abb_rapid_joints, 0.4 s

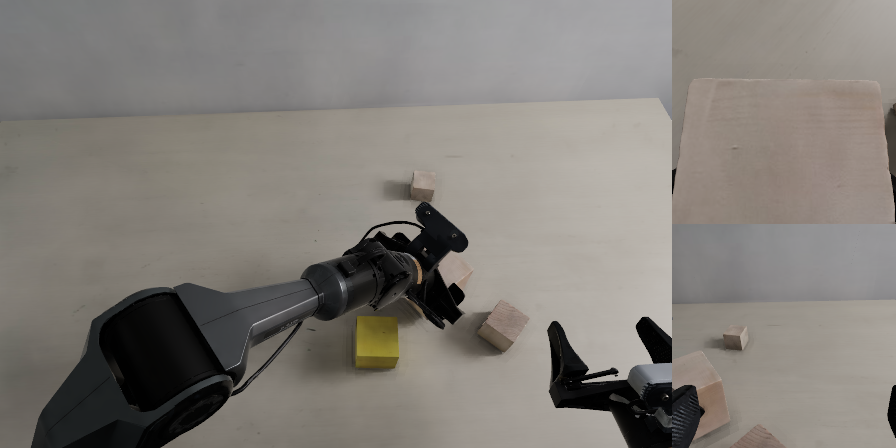R joints 5 1 -2 -4 19 3, 178 -297 205, 97 4 -23, 4 -100 -2, 100. L joints -58 128 -86 -1 18 0, 318 -145 68, 36 -46 -81, -79 -61 0, 81. Camera 5 9 726, 53 -2 -85, -3 -100 0
T_ROB_R: MoveAbsJ [5.4,1.2,-1.7,-3.7,19.0,3.3], vmax, fine, tool0;
T_ROB_R: g_MoveTo 99.8;
T_ROB_L: MoveAbsJ [-58.0,128.1,-86.1,-1.2,17.8,-0.3], vmax, fine, tool0;
T_ROB_L: g_MoveTo 80.9;

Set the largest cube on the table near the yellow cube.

T_ROB_L: MoveAbsJ [-58.0,127.7,-86.2,-1.5,17.7,0.0], vmax, fine, tool0;
T_ROB_L: g_MoveTo 39.4;
